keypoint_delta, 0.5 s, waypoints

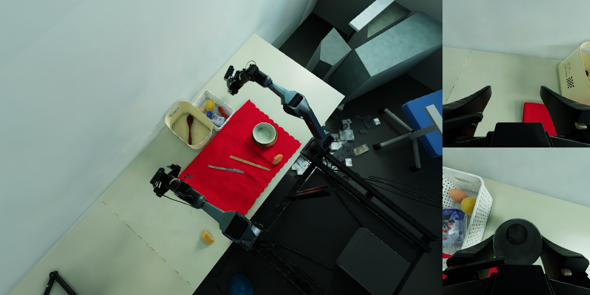R 77 1266 695, -36 92 18, 42 -1 91, 72. L -271 1174 159, -56 74 36, 54 1 84, 100. Camera 1376, 1 97 25, 100 -1 0

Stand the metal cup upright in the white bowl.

R502486498514498537480500463 L500500500
